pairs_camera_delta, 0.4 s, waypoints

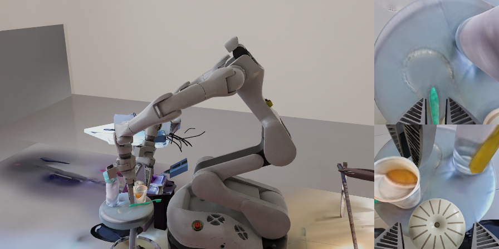R -254 320 1803, -22 97 -8, -88 -16 44, 93. L -274 371 1685, 6 93 37, -31 -33 89, 26. Base. Camera 975, 0 -94 -34

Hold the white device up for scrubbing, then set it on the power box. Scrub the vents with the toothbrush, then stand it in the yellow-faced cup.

R: position x=-3 y=+11 z=-2 grip=-1 | L: position x=+1 y=+19 z=+8 rotation rx=+0.0 ry=+0.1 rz=+0.0 grip=-1 | base forward=+0 left=+0 turn_left=+0.0
